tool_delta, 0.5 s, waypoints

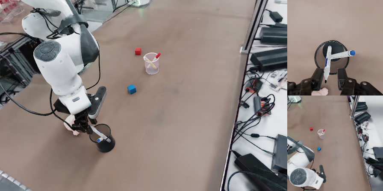R -277 612 408, 0 100 0, -18 0 -98, 28. Camera 751, -8 74 67, 99 11 0

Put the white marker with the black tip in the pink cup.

R499497523499501501499
